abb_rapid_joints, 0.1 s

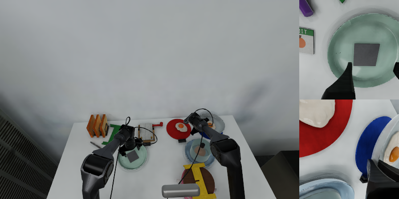R joints 12 130 -100 -34 60 0, 490 -296 54, 23 -45 -86, 41 -76 51, 6. L joints -20 112 -79 0 59 -49, 356 166 65, 0 0 -100, 47 -88 0, 77. Camera -101 59 959, 70 -2 -71, -5 -100 -2
T_ROB_R: MoveAbsJ [12.0,129.5,-99.7,-34.3,60.2,0.4], vmax, fine, tool0;
T_ROB_R: g_MoveTo 5.7;
T_ROB_L: MoveAbsJ [-20.3,111.9,-78.6,0.3,58.9,-49.4], vmax, fine, tool0;
T_ROB_L: g_MoveTo 77.5;

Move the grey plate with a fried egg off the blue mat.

T_ROB_R: MoveAbsJ [12.2,129.1,-100.3,-34.1,61.1,0.0], vmax, fine, tool0;
T_ROB_R: g_MoveTo 0.0;
T_ROB_L: g_MoveTo 77.7;
